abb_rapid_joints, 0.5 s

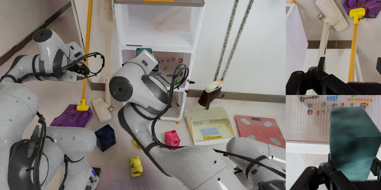R joints -17 -71 64 -119 7 127 50, 272 89 562, 93 -9 -34, 7 99 -8, 60. L joints 3 -62 7 -159 3 127 7, 354 438 413, 50 -1 -87, 2 100 1, 89. Camera -424 30 1002, 74 7 -66, 9 -100 1
T_ROB_R: MoveAbsJ [-16.6,-70.8,63.8,-118.7,6.7,127.3,50.0], vmax, fine, tool0;
T_ROB_R: g_MoveTo 59.8;
T_ROB_L: MoveAbsJ [2.9,-62.4,7.0,-159.4,2.5,126.7,7.0], vmax, fine, tool0;
T_ROB_L: g_MoveTo 88.8;

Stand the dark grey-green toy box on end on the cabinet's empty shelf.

T_ROB_R: MoveAbsJ [-22.6,-66.7,60.7,-112.8,5.8,135.4,48.7], vmax, fine, tool0;
T_ROB_R: g_MoveTo 19.9;
